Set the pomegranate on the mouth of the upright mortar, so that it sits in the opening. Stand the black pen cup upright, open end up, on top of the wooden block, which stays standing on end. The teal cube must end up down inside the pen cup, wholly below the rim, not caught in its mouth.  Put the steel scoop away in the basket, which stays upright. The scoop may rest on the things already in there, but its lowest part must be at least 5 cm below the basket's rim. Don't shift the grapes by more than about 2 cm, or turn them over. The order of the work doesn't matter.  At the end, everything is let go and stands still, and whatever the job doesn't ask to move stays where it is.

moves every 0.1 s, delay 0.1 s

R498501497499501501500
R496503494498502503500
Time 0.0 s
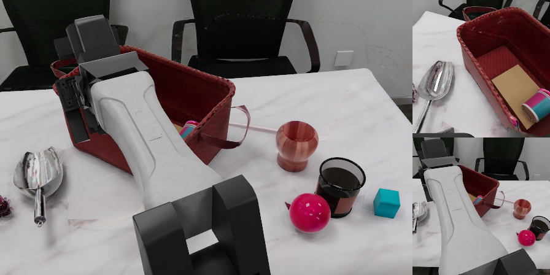C543 R452613378467567566590501544073

R489507478493505508500
R483512463489507513500
R478517445482510518489
R479525432475513520489
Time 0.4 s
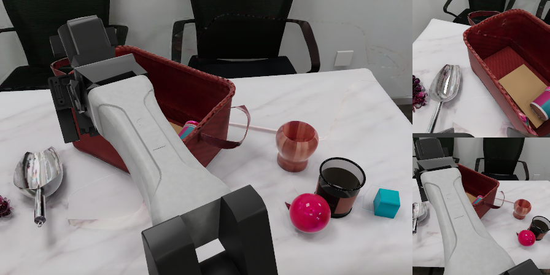C543 R448610373462564566590510542069

R478531429470513520491
R477534430468512518500
R477537444471509514493
R476538458474507511500
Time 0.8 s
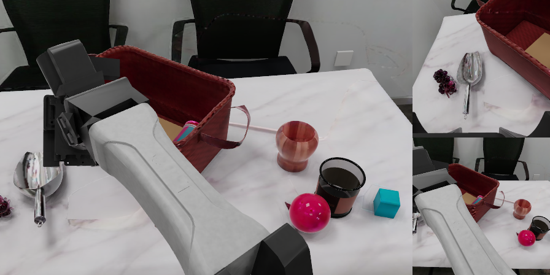C543 R441612356454567558589535530053

R480538475478507507500
R482536487481507505500
R485532496485506503500
R487530501488505502500
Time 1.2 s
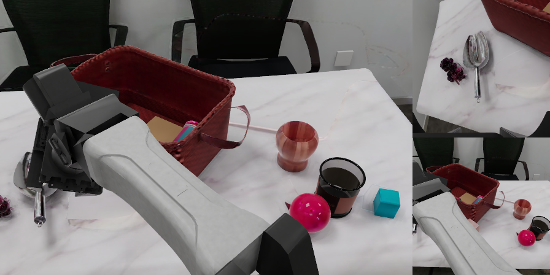C543 R436618350452572550587546518053

R491525499491502500500
R494521497493501500500
R496517495494500499500
R497517494494499499500
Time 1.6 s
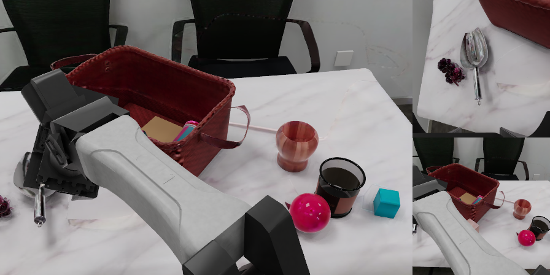C543 R434621352452573548587548513053

R497517494494499499500
R497517494494499498500
R498515494494499498500
R499509495496499499500
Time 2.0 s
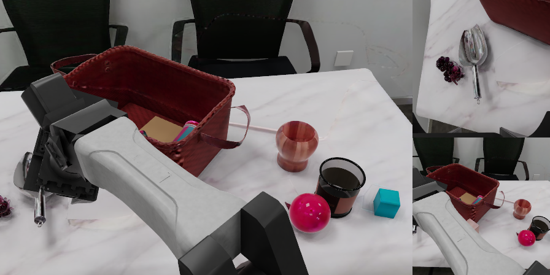C543 R434624351453575546587548512053

R500504497
R501501498
hold
hold
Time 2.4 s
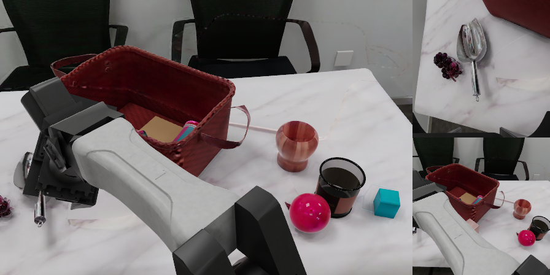C543 R433626351453576544587548511053

hold
R497500505502500501500
R492501509503500503500
R482510520507500506500
R473518529509500508500
R467527536511500510500
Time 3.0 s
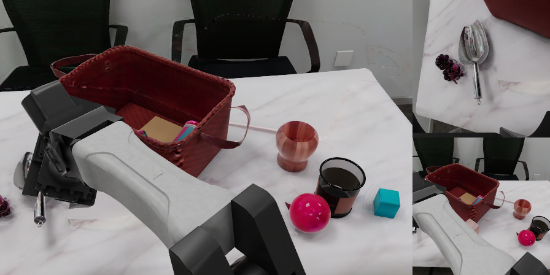C543 R431628353451574545586549512053

R462529540513500512500
R460527541514499513500
R459525542514499513500
R463519539512499511500
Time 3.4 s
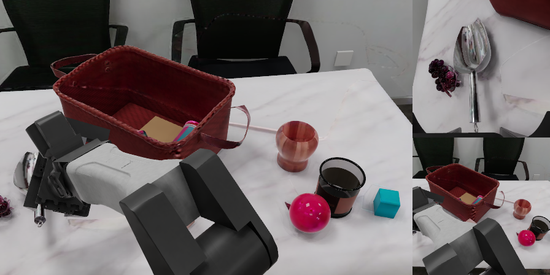C543 R423644360448570548584553514053

R468514534510500509500
R473507528508500507500
R477505523506500505500
R481504519504500504500
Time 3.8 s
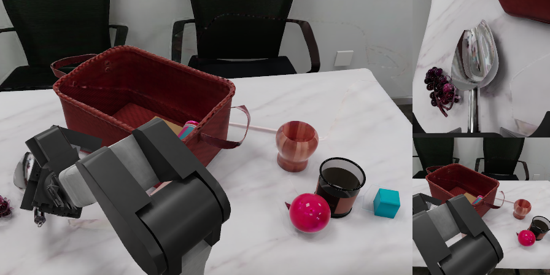C543 R416653367444566551581556517053

R482501518504500503500
R483496518504500504500
R484491518505500504500
R486489515505500504500
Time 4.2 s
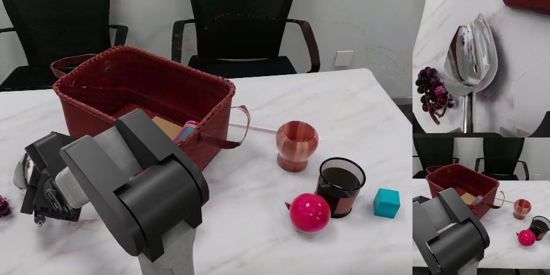C543 R414658369445566550582556517053

R488489513504500503500
R490489511504500503500
R490489511504500503500
R491490510504500503500
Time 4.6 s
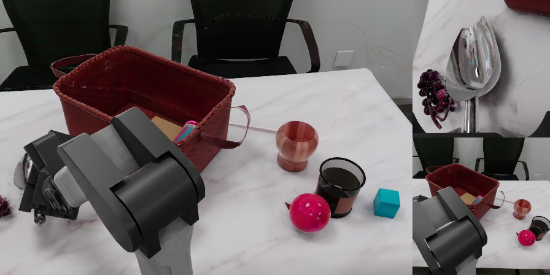C543 R413658371444565551581556517053

R491490509503500502500
R492491508503500502500
R495494506
R499498503
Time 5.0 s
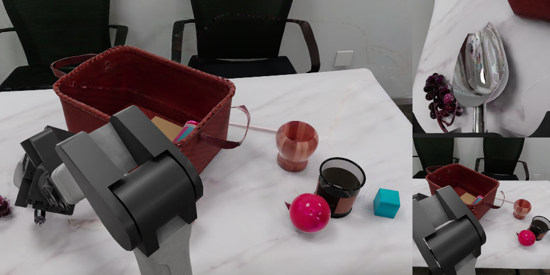C543 R410655372442563552579558519053

R501502500
R502502500
R502502500
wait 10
R501501499500500499460
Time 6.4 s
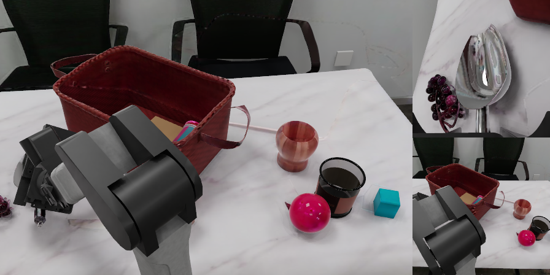C543 R410655373442562553579558519053

R501501499500500499460
R501501499499500500461
R501501499499500500482
R501501499499500500484
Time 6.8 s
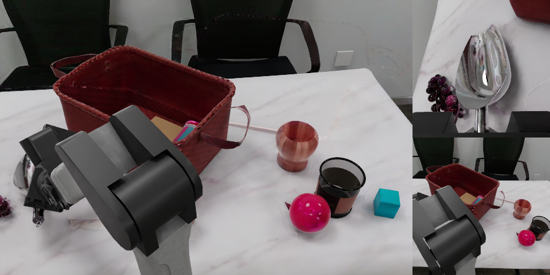C543 R410655373442562553579558519016

R501501499500500499484
R501501499500500499484
hold
R501500498
R502496497499500499490
R502492496498499499490
R503478495499498499490
R504465494499496499490
R506442495502494502490
R504421498507491505490
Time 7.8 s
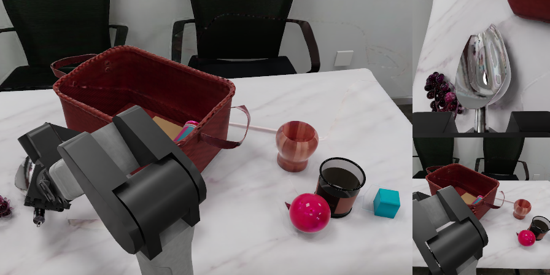C543 R412653371444566550581556518016

R506403505511490509490
R510396509514490510490
R517401509513491507490
R523409506511491504490
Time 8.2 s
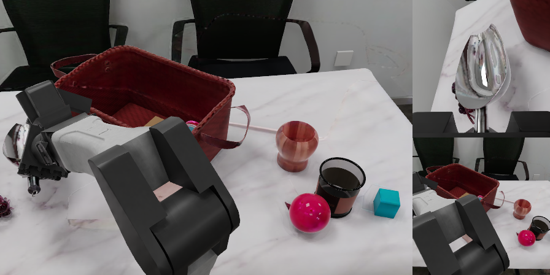C543 R414629373437559551577559526016

R531418505507492501490
R537422504505493499490
R545427505502495496490
R548433505500496494490
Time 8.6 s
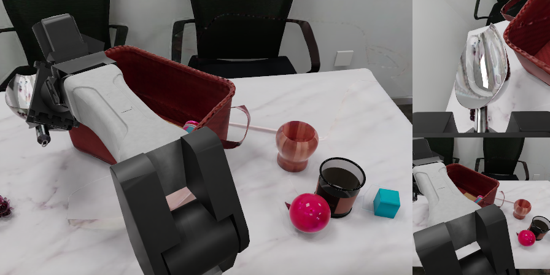C543 R424604380436555554575558530016

R553447509495498492490
R557464511490500490490
R562484515485503489490
R564496517484504490490
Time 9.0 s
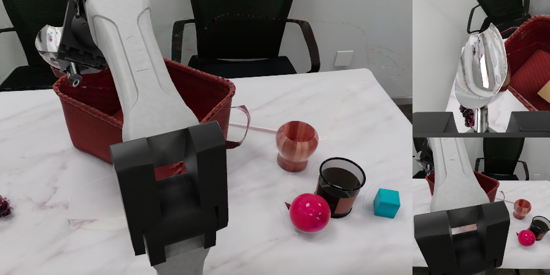C543 R442584390443559557581553526016

R560512516485504492490
R554523515486503494490
R540529509488501496490
R529527509491499498490
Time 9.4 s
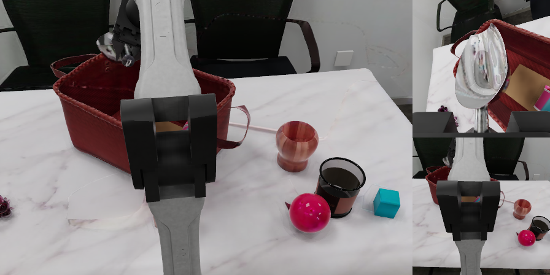C543 R462590402456573552588547508016

R517518505496497500490
R511511505499497501490
R505504502501497502490
R502501502501497502490
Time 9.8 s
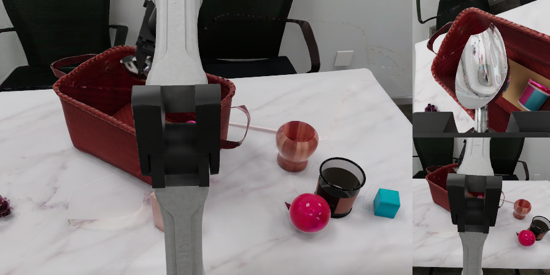C543 R469598404459579546589545502016

R500499503502497502490
R499498503503497502490
R499496502503497503490
R499496502503498503490
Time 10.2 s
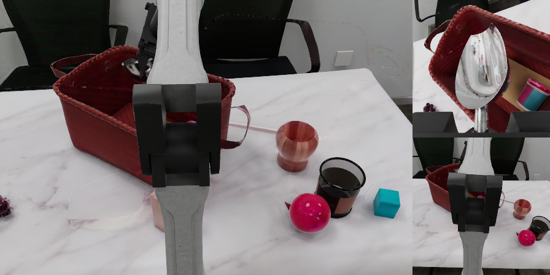C543 R469599404459580545589545502016

R499495502503498503490
R499496503503498502490
R499495503503498501490
R499496503503499500490
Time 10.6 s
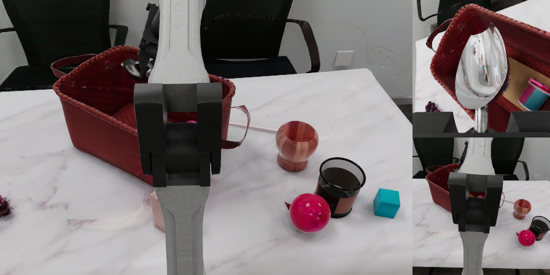C543 R469599404457579544589546503016

R500496503
R500496503
R500497502
R500497501
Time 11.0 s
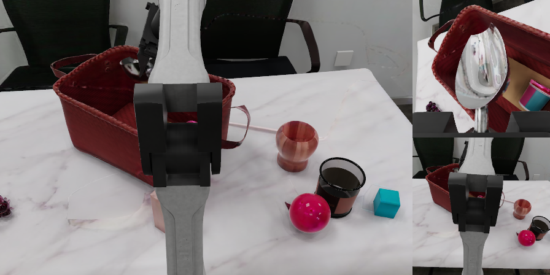C543 R469599404457578545588547504016

R500497501
R500498500
R500498499
R500498500
R500498500
R500498500
R500498500
R500498500
hold
R500498500
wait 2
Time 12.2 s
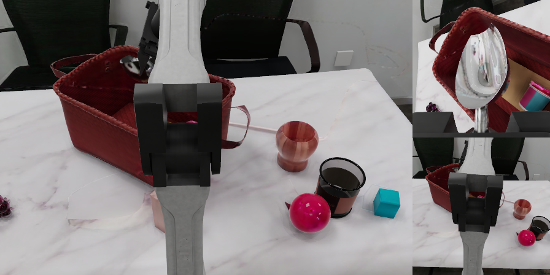C543 R469598405457578546588547505016

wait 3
R499503500499498501490
R498505502499496501490
R495517507497492503490
R491530513495487504490
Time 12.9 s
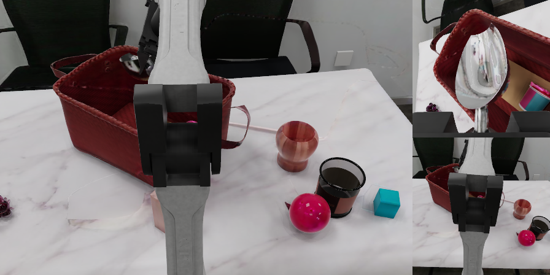C543 R469597405456577547588546506016

R488550518492484506490
R487562521491483507490
R486567518493484507490
R486568515495486508490
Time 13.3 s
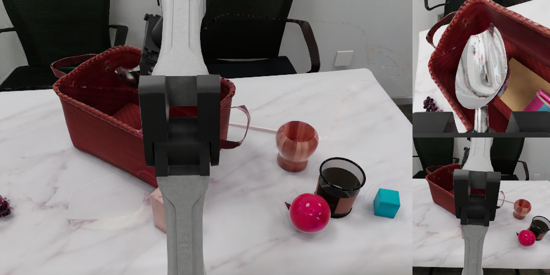C543 R467609410450578537586549513016

R487565511497489507490
R488562510498491507490
R490552508499493506490
R491544506499495506490
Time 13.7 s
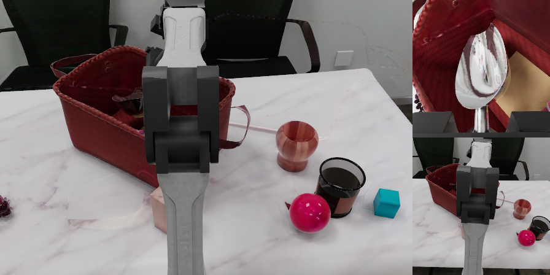C543 R465627411444578528583553517016

R492536503499496505490
R493532500499496505490
R493527498498496504490
R494523497498497504490
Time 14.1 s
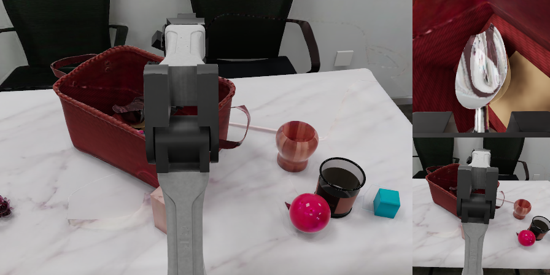C543 R464635412443577528582554519016

R494518496497497504490
R494517495497497504490
R494514494496497504490
R494515494496497504490
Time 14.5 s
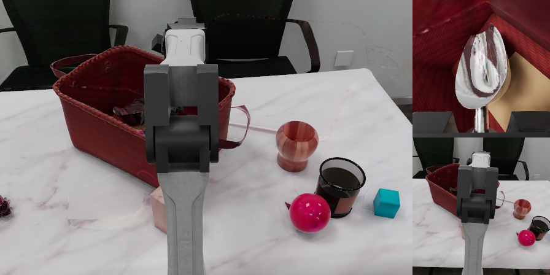C543 R464636413442577528582554519016

R494514493496497504523
R494515493496497504523
R495513494496498503521
R498512495496499501500
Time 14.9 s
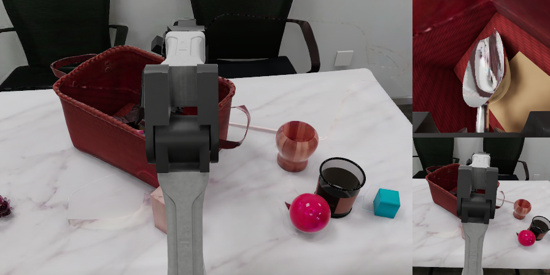C543 R463637412440575527580557521038

R500510496496499500500
R500508497497500499500
R501505497
R501501497
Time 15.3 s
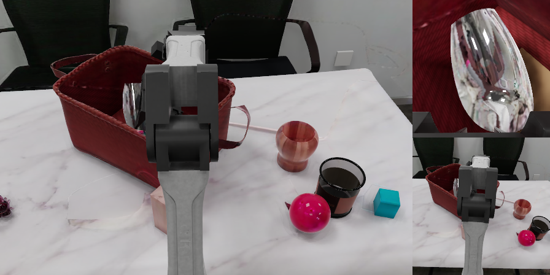C543 R463640412438575525579558520037

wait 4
R501498498
R500496497498500500500
R501487495497501500500
R502478494497501499500
